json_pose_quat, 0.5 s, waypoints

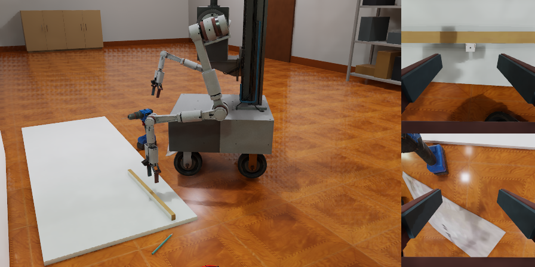R 503 -466 319, 21 16 -97, 59 -81 -1, 78. L 342 428 101, -1 -1 -100, 59 -80 0, 77. Base. Camera -35 2055 960, 7 -94 -34, -100 -8 0
{"right": {"position": [0.503, -0.466, 0.319], "rotation": [0.043, -0.943, -0.306, -0.123], "gripper": 0.078}, "left": {"position": [0.342, 0.428, 0.101], "rotation": [0.003, 0.950, 0.313, -0.004], "gripper": 0.077}, "base": [0.000, 0.000, 0.000]}

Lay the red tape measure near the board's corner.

{"left": {"position": [0.342, 0.427, 0.101], "gripper": 0.078}, "base": [-0.007, 0.013, 0.020]}
